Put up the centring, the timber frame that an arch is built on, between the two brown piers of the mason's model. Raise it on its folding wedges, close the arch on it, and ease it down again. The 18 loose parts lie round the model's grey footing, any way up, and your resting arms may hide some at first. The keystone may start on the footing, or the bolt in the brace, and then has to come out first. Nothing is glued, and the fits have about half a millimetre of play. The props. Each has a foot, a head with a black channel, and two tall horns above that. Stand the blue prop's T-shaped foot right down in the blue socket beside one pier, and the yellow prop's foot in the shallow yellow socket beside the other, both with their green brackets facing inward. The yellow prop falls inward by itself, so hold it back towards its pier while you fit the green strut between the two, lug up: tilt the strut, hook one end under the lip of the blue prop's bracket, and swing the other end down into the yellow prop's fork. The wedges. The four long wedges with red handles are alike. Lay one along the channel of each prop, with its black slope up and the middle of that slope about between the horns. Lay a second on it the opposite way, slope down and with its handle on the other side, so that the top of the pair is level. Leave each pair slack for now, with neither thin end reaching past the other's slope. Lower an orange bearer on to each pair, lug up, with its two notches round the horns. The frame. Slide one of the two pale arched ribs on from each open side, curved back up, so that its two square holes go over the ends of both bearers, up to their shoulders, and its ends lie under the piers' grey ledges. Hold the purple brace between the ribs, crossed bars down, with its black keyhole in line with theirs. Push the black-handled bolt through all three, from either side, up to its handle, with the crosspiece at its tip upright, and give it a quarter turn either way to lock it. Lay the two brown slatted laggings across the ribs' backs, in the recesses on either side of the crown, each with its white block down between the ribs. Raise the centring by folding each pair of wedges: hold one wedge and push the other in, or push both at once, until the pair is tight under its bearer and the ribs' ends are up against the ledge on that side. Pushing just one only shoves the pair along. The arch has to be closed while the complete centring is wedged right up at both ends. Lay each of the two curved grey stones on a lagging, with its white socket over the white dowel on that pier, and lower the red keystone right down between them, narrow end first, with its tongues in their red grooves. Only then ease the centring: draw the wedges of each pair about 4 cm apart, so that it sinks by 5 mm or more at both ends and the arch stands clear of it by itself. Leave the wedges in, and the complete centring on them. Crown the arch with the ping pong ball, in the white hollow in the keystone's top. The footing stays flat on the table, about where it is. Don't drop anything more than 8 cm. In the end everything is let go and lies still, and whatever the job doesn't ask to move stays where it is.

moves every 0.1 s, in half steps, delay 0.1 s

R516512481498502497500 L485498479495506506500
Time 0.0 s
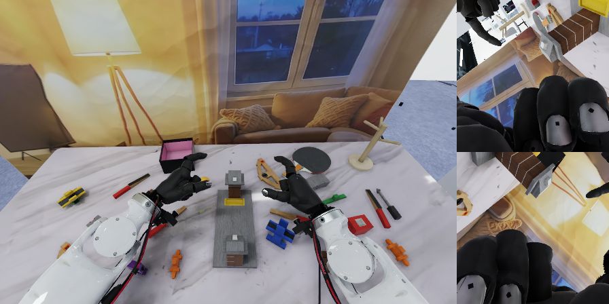C544 R533615332411531535463497407094e583597206 L487609333599505513486516598095e414594219

R532526462495502493500 L469498456491510511500
R542536453494504492485 L459496448489512513500
R543534450494504492485 L462496446488512514500
R540532452495504493495 L465496454490510514500
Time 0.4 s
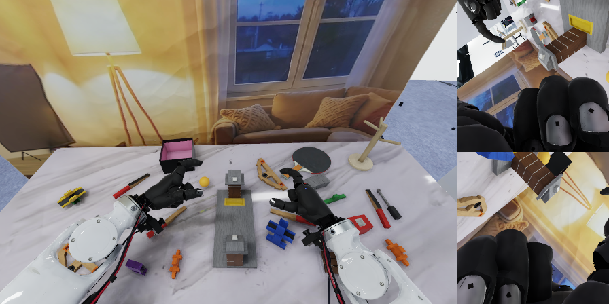C544 R540621324414536536460495408079e587595199 L480609323599514504493523597095e405590215

R540532452497504492483 L471496459493510510500
R540534449494502492483 L475498464491508509500
R540534452494502492494 L475498469493506510500
R542532453494504492486 L479498473494506509500
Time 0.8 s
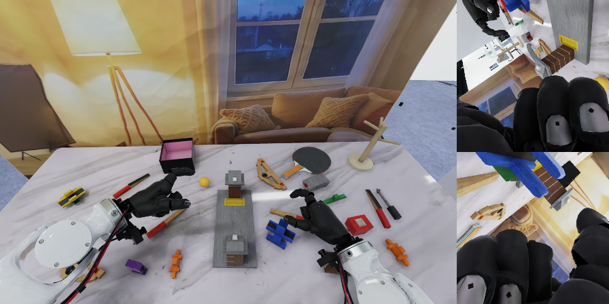C544 R547626316416541536458495409061e590592192 L475608316598520498496528596095e398586211

R538532453494504492485 L484498477495506506500
R533528457495502493495 L486498480495504503500
R520516473 L489498488
R518514480498502497500 L495500496
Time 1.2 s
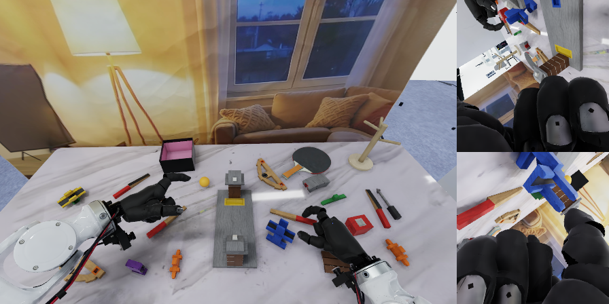C544 R554632308419546537456494410046e593589185 L472608312597523494499531595095e394582209

R518514480
R515514480498502497500
R516512484
R512510486
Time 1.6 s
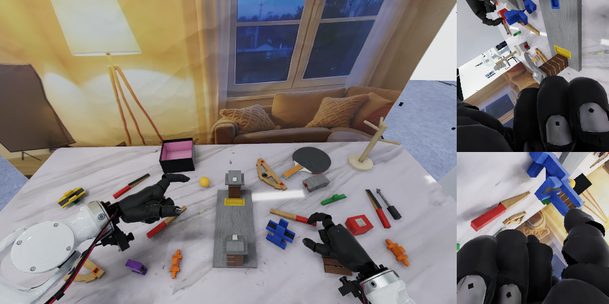C544 R557634304420547537455494411046e594587183 L472608312597524494499532595095e394582209

R509506491499500498500
R503512493
R498514497498500497500
R495518496
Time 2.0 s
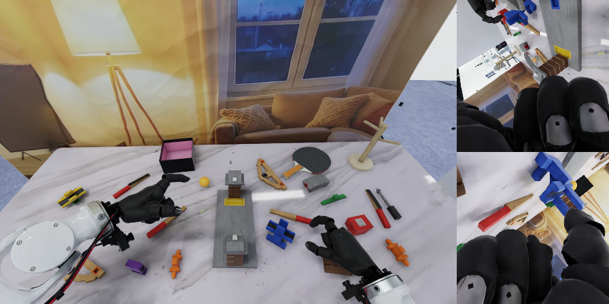C544 R558636303421549537455494411046e595586182 L472608311597524494499532595095e394582209

R494512499
R497506500
hold
hold
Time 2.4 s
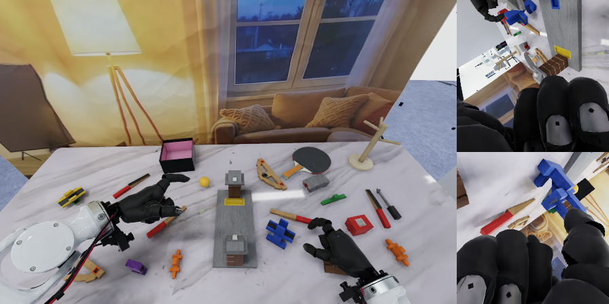C544 R557638302421549537455494411046e594587182 L472608312597524494499532595095e394582209

hold
R482510503
R467518506502502499500
R472514505
R480510507
R483510510
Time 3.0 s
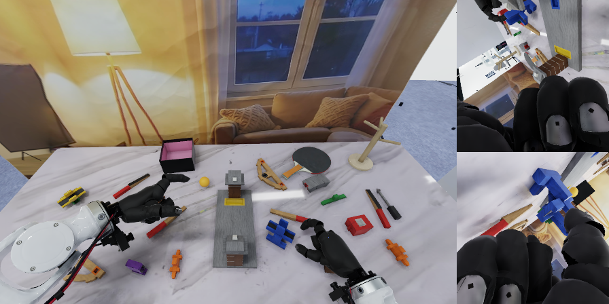C544 R552640304422549538454495411046e591590183 L472608312597524494499532595095e394582209

R481510508
R485510506
R489508505
R489508505
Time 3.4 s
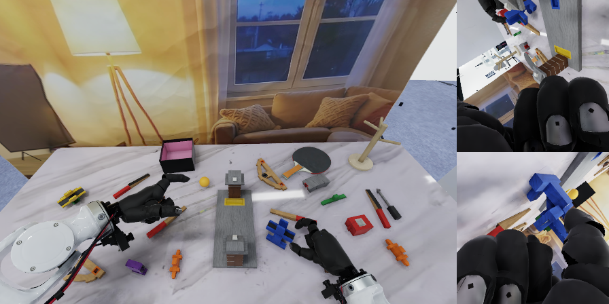C544 R549642305422549538454495411046e589591185 L472608312597524494499532595095e394582209

R493506505
R493506505
R491506504
R492504503
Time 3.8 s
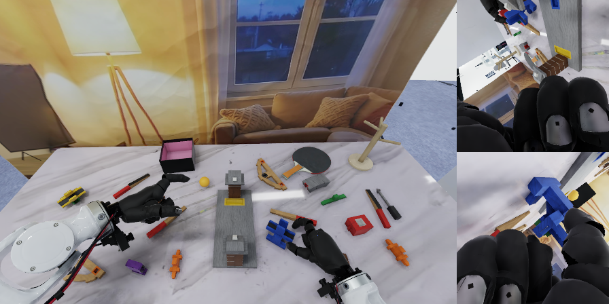C544 R548643306422549538454495411046e588592186 L472608312597524494499532595095e394582209

R497502502500500500485
R501502502500500500485
hold
hold
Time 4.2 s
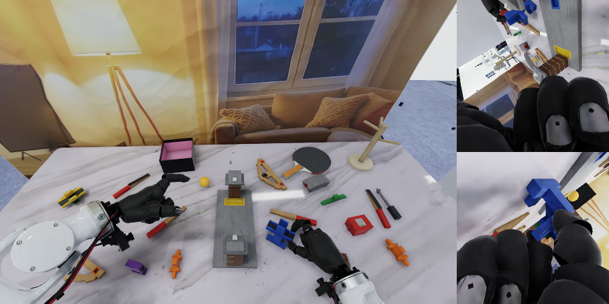C544 R547644306422549538454495411030e587593186 L472608312597524494499532595095e394582209

hold
hold
R500500500500500500493
R500500500500500500493
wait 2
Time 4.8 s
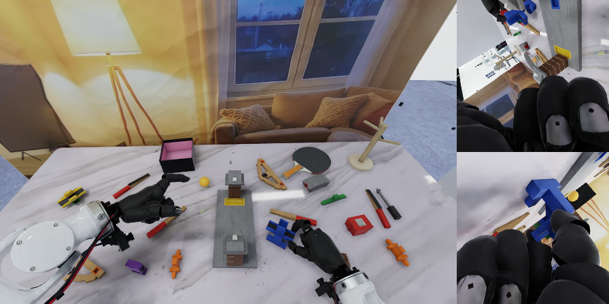C544 R547644306422549538454495411027e587593186 L472608312597524494499532595095e394582209

hold
R500500500500500500478
R500500500500500500478
R500500500500500500478
hold
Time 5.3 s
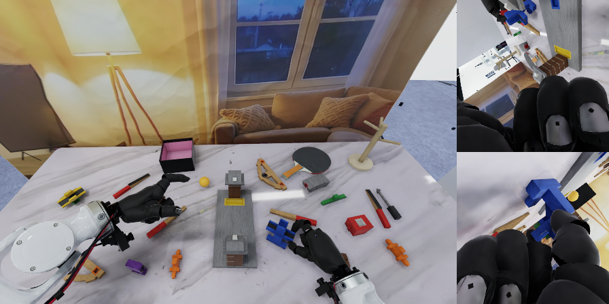C544 R547644306422549538454495411027e588592187 L472608312597524494499532595095e394582209

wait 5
R490478500500496500490
R481458501500492500490
R457460506503480500490
R438476510502472499490
R451486510500478500490
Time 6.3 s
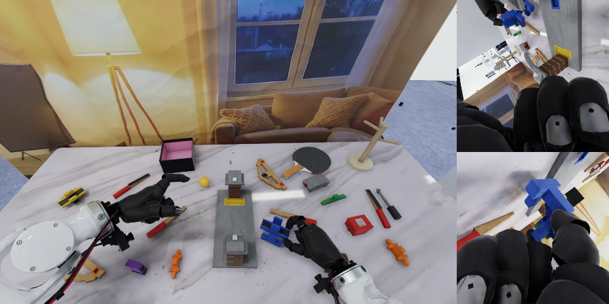C544 R541638306418550529463494407027e589592188 L472608312597524494499532595095e394582209

R451488510501478502490
R440492508500472500490
R453492509502478499490
R455490512502478499490
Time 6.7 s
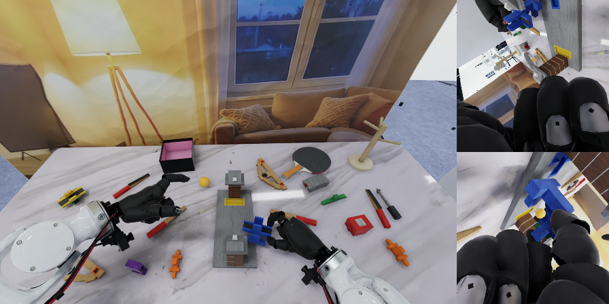C544 R529637308414549515480494402027e590593195 L472608312597524494499532595095e394582209

R447494508500476500490
R451490510503478500490
R462498505500482500490
R470506502500486500490
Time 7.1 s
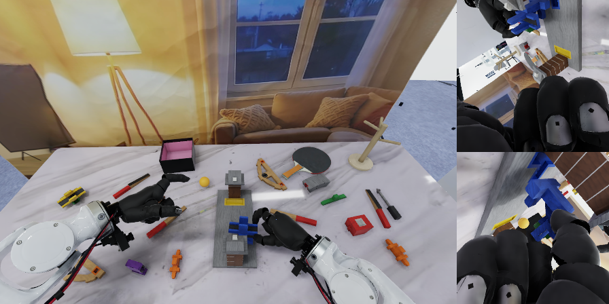C544 R520636309413550501496494400027e589595203 L472608312597524494499532595095e394582209

R473506500500488500490
R477506499500490500490
R488502501
R496504498
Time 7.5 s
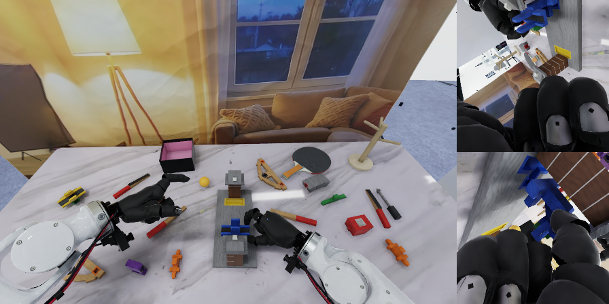C544 R515637309413550494504494400027e587595207 L472608312597524494499532595095e394582209

R499508491
R497510490
R498512487
R499512488
